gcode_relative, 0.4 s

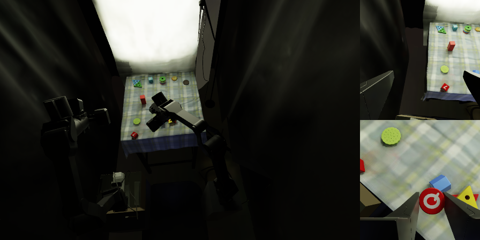R 406 41 89, 38 32 -87, 65 -76 0, 25. L 280 296 351, 77 8 -64, 10 -100 -1, 86. Camera -145 -46 933, 54 -2 -84, -8 -100 -3

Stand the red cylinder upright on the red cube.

T1 G91 G1 X-25.1 Y84.1 Z-4.1 A0.5 B-0.1 C3.0 S0.0
